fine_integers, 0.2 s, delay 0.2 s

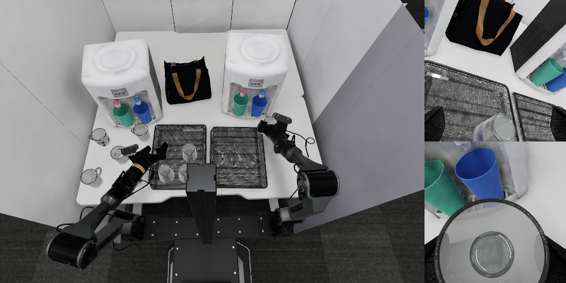R 405 -289 176, 81 2 -59, -20 -93 -30, 70. L 279 206 225, 86 -36 -36, -13 -83 54, 92. Camera -162 -4 1091, 47 -2 -88, -3 -100 1
40479,-28852,17622,-26055,4701,-13153,7032,27868,20578,22484,22029,2407,13368,9151

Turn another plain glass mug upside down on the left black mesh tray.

36293,-16637,22910,-19692,5162,-12018,2893,27182,14909,25190,18084,3671,10245,9184
